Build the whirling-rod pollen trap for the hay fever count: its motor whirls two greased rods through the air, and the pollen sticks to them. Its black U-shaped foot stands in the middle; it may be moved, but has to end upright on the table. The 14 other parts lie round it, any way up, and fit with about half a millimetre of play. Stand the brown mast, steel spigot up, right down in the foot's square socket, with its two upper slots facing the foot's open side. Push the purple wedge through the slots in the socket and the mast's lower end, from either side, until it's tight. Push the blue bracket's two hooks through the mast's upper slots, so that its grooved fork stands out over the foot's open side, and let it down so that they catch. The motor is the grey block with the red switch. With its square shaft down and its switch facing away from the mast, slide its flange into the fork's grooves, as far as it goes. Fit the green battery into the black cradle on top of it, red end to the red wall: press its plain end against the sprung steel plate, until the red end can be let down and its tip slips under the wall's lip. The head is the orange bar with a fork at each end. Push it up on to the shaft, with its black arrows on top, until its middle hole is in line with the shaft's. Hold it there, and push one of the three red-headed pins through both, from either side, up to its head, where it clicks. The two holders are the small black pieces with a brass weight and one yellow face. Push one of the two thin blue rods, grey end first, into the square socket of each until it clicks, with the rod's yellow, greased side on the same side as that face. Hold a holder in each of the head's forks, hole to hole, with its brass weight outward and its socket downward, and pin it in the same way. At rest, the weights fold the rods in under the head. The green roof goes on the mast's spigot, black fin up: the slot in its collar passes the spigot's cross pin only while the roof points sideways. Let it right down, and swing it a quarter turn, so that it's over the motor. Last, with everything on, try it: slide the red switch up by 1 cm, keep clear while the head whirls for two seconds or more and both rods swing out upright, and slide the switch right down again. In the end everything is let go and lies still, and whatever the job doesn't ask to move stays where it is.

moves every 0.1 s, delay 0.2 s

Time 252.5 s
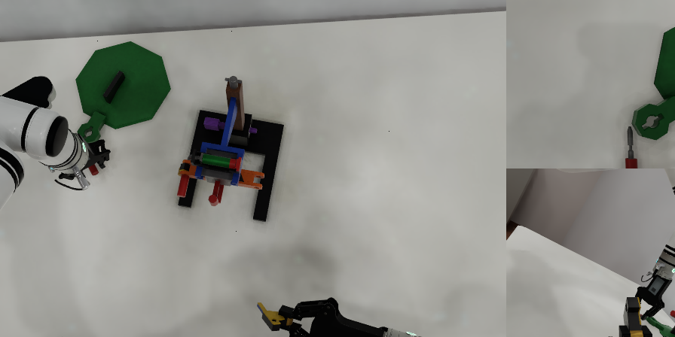C573 R513732262406519529515448584012e595676204 L436761325497600507586499551030e428650269

L502503500500500500470
L501501501500500500482
L500500501500500500491
L500500500500500500491
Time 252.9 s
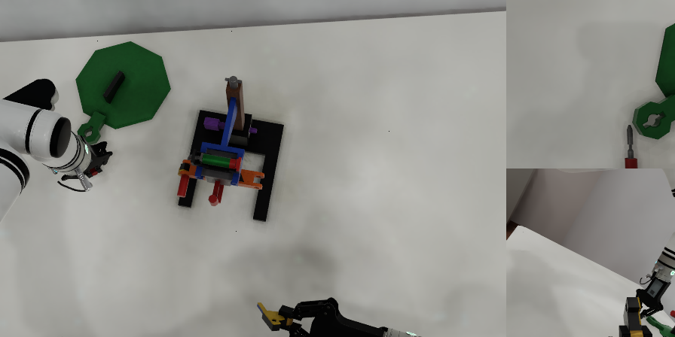C573 R513732262406519529515448584012e595676204 L436762325498600506586499551011e430652268

L500501499500500500491
L501500500
hold
hold
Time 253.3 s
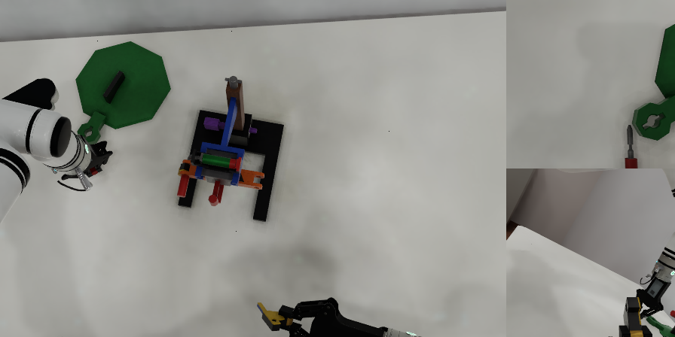C573 R513732262406519529515448584012e596676205 L436762325497600507586499551011e430651269

R500502514493503499490 L500487500
R500504528485505499490 L500474500
R499504536487505498490 L498477494501505501490
R499504536489504498490 L499488486502509501490
R498504533490504498490 L501495481502509500490
